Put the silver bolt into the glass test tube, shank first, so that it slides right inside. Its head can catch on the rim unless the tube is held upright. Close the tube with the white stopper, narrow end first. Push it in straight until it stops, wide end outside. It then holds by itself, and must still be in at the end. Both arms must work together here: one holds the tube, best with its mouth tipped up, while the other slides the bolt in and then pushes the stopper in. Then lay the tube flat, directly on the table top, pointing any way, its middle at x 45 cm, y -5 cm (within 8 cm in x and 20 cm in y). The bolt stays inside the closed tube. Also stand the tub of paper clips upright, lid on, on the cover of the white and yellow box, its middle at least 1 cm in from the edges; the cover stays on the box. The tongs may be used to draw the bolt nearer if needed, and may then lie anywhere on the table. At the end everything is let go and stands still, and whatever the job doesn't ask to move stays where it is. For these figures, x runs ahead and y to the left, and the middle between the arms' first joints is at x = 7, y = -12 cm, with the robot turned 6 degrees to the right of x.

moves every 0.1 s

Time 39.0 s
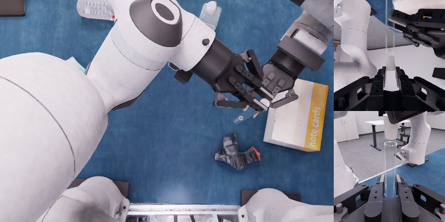C579 R549663280444535424419500559018e574555248 L548636279580535451552500585018e453546221

hold
L499500499501500500490
L499501499502500499490
L500501499505500498490
L499502499507500497490
L499505498507500496490
L498508497506500497490
L497512496504499498490
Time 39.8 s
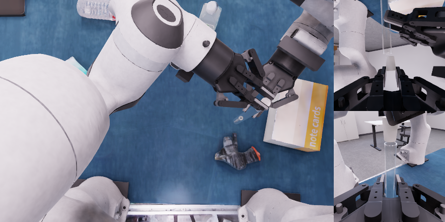C579 R549663280444535425419500559018e574555248 L549637279581535453552495585018e453546221

L497516497503499499490
L496518498
L496520499
L497520499
R499498499 L498518499
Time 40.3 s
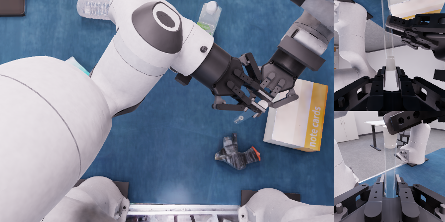C579 R549663280444534425420500560018e575555249 L548640279581536454552494585018e453546222

R499498499 L498514499
R499498499 L498511499
R499498499 L498510499
R499498499 L498509499
R499498499 L498508499
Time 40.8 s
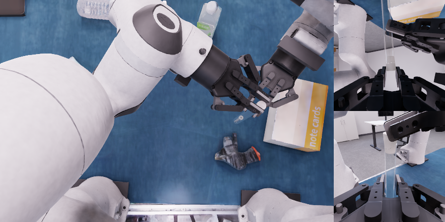C579 R549663280444535425420500559018e574555249 L548642279581536454552493585018e453547223

R500498499 L499506499
R500498499 L499504499
R500498499 L499504499
R500498499 L499504499
R500498499 L499504499
R500498499 L499504499
R500498499 L499504499
R500498499 L499504499
R500498499 L499504499
R500498498 L499504499
R500498498 L499504499
R500498499 L499502499
R499499499 L499499499
R499499499 L498497499
R499499499 L498496499
R499499498 L498496499
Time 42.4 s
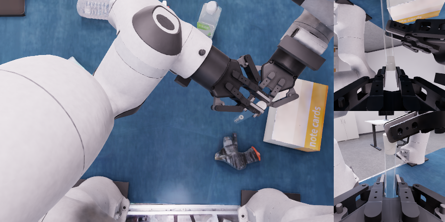C579 R549663280445535425419499559018e574555248 L548642279582535454551492585018e453547223

R499500498 L498497499
R499500498 L498497499
R499501498 L498497499
R499501498 L498497499
R499500498 L498497499
L498497500
L498497500
L498497500
L498497501
L498497501
L498497501
L498497501
L498497501500500501522
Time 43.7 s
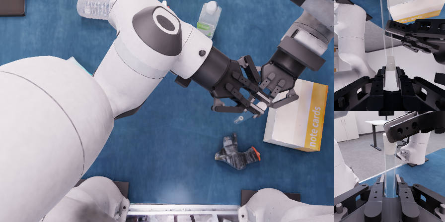C579 R549663280444535424419499559018e575555248 L549642279582535454552492585018e453547223

L498497501500500501522
L498497501500500501522
R502506505 L498496500500500500513
R502514510504501499490 L494486502
R502520514504501500490 L489477505
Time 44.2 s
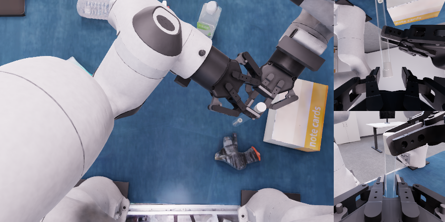C579 R548661279445533423419500558018e574554247 L548642279582536455551491586041e453547222

R497531524514496508490 L479471511506503500500
R493542533524492516490 L470466515511505501500
R491547538536484524490 L459476519526512501540
R491548540543478530490 L452489522539518502540
R492545539547472532490 L447505523546524502540
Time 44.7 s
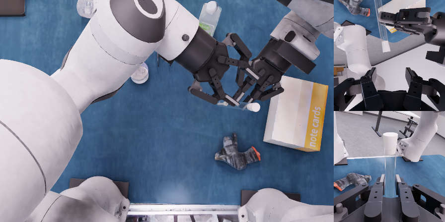C579 R544671287446547430416463540018e573555249 L537637286576549458560470574058e450547216

R493542539549469533490 L446517525549528503531
R494540539550466532490 L445527526548531504522
R494539538550463531490 L444533528546533505513
R494538536549460529490 L443538528543535506500
R494538533548458527490 L442542527540536507500
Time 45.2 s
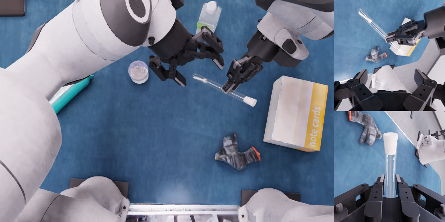C579 R540682300451567443436429471018e571556250 L518648297557576470582445517085e449547214

R494537531547456525490 L441547526537538509500
R494536530547454523490 L442550526534540510500
R495534528546451520490 L443552526531542512500
R496533527545449518490 L444553526529543513500
R496530525544447515490 L446554525526545515500
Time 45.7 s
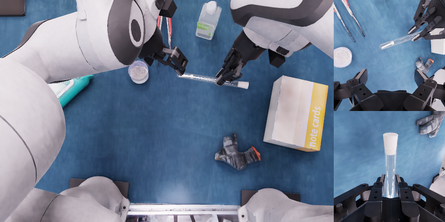C579 R536693309459583461489453412018e569556250 L498666308533593486580464453085e451547218

R497529523543445513490 L447554524524546517500
R498530521540445510490 L449555524521547519500
R499531519537445507490 L451557524519547520500
R501533514526461504490 L460555519512535516500
R502535510516475502490 L470553514506524511500
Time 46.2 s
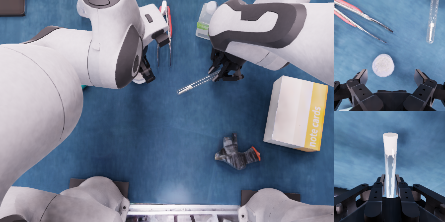C579 R534701314468592478546494412018e567556250 L481685317508600501547497412085e453547230

R504533508508487501490 L481541508502513506500
R504531508505492501490 L489530505500506503500
R503524509504495501490 L493517503500503501500
R502518510503496500490 L495508503
R502513510503496500490 L495502503
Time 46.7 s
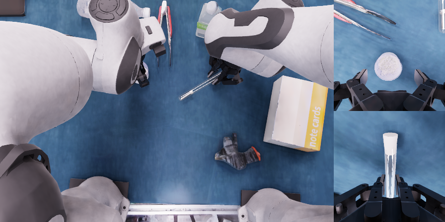C579 R535706314469593479552497414018e566558254 L479694318505600502539500408085e455549240

R501510511503497500490 L495500503
R501510511503497501490 L495500502
R501510510503497501490 L495500502
R501510509502497501490 L495500502
R501508507 L497500502
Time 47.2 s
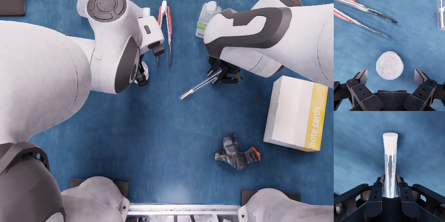C579 R535708315470593480554500416018e566559255 L478694318505600502539500408085e455549240

R501506505
R500502503
hold
hold
hold
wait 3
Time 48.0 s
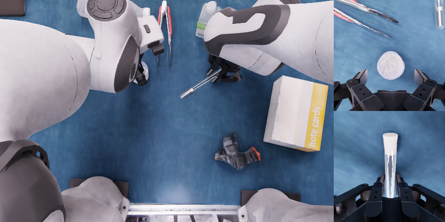C579 R535709317469593480554500416018e566560257 L478694318504600502539500408085e455549241

hold
hold
hold
hold
R501499499500500500522 L500508500
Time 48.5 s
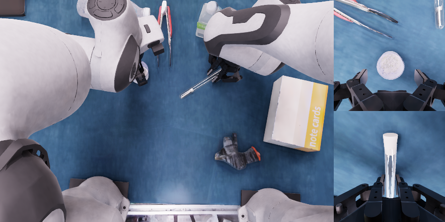C579 R535709317469593480554500416018e566560257 L478695318504600502539500408085e455549242

R501499499500500500522 L500516500
R501499499500500500522 L501529500
R500499499500500500513 L502540502
R502492500 L502541503
R505485502 L502537504
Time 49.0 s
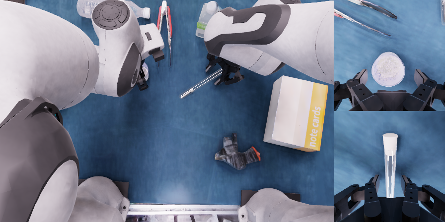C579 R535709317469593480554500416040e566559256 L478704317504600500538499408085e456551250

R510469505 L502528505
R514454507 L502519506
R516452507 L501511507
R516455505 L500505506
R512469500 L500501505
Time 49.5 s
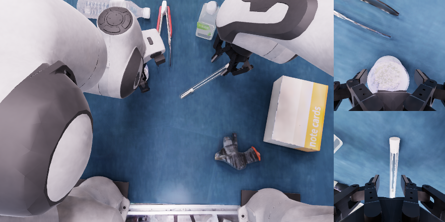C579 R538697321467593482555503416040e568556250 L478710317504600499538498408085e457555257

R508482496498501497500 L500500504
R506492493498501497500 L499500504
R505497492497500497500 L499500503
R505498492497500497500 L499500502
R505498493498500497500
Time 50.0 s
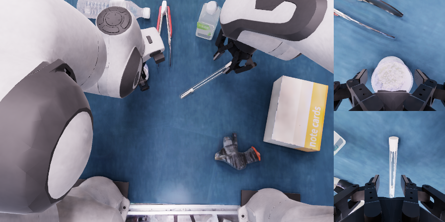C579 R539694321468593481555502416040e569555247 L478710319504600501539500408085e458555258

R504498495498501497500
R503497496 L501500498
R501497497 L500500497
R500498498 L500500498
R499499499
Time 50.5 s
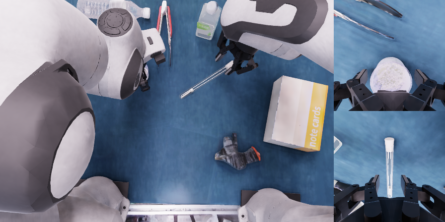C579 R540694320470593480554499416040e569554247 L478710319504600502539500408085e458555258

hold
hold
hold
hold
hold
L500499500500500500460
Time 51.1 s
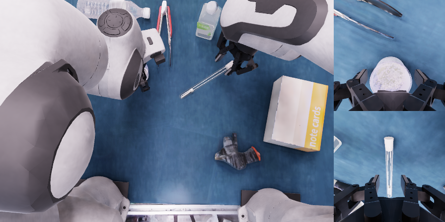C579 R540694319470593480554499416040e569554246 L478710319504600502539500408083e458555258

L500499500500500500460
L500499500500500500460
L500499500500500500460
L500499500500500500460
L500499500500500500460
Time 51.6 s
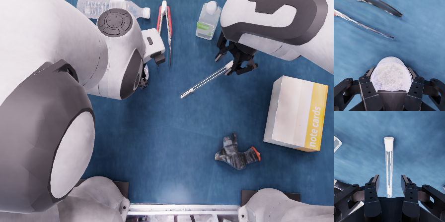C579 R540694319470593480554499416040e569554246 L478710319504600502539500408056e458555258

R508492502501498500500 L500489500500500500460
R516484504501496500500 L500480500500500500460
R533466507503485499500 L511471496
R547449510504473498500 L522465491
R558434513504469498500 L543464484499502500490
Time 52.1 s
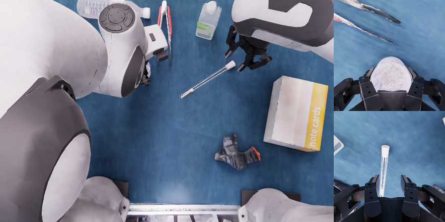C579 R549686321476594477566499425040e571553242 L481705319504600503539501408056e458553253

R564426514503469499500 L560465477499503500490
R560430513502478500500 L571470473499505500490
R555437511501485501500 L574473471499505501490
R538457508501491501500 L573477473499505501490
R523473505500494501500 L572479477498504501490
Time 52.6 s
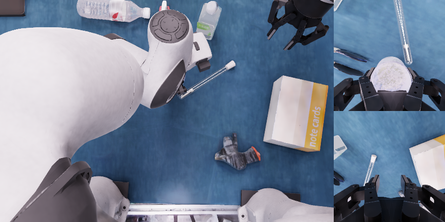C579 R570663325483596476580500441040e575550233 L508696309505600503534501406056e462550243

R510488503499496501500 L572480480498504501490
R502496501499496501500 L573482481498504501490
R500499501499497501500 L575483481498503501490
R500499501499497501500 L576486481498503501490
R500499501499497501500 L578490481498503501490
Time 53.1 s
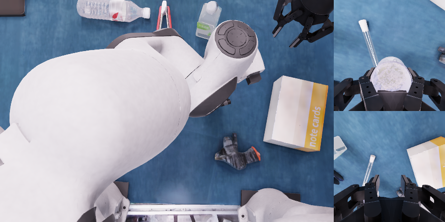C579 R572661325483596476581500441040e575549232 L534689300505600503529502404056e467550240

R500499501499497501500 L579493482497504501490
R500499502 L580495482497504501490
R500500503 L581496483497504502490
R500501503 L582497483497504502490
R501502502 L583498483497504502490
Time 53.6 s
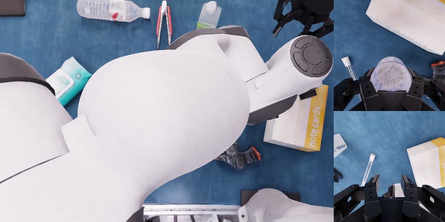C579 R572661325483595475582500443040e575549232 L562685291505600504523502403056e475554244

R500502502 L584500483497504501490
R500502501 L584502483497505501490
L575509486497505502490
L567514489497504502490
L546522496497502502490
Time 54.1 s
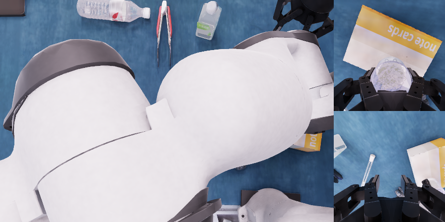C579 R572661326483595475583500444040e575550233 L588685283506600502517501401056e488561250

L528528502497501502490
L514527506498500502490
L507522508
L507513507
L509505505
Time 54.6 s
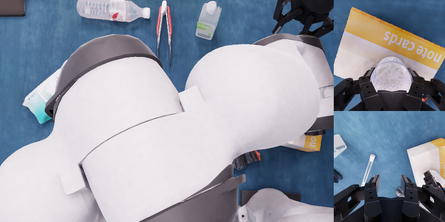C579 R572661326483595475583500444040e575550233 L591693283504600501516500401056e493567254

L509502504
L509502503
L508502503
L508502503
L507502503
L505502503
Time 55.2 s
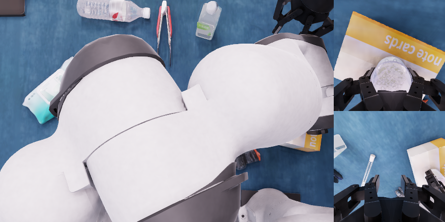C579 R572661326483595475583500444040e575550233 L592693284505600501516500401056e494567254

L503502501
hold
hold
hold
L499502499
L499502499
L499502499
L499502499
L499501499
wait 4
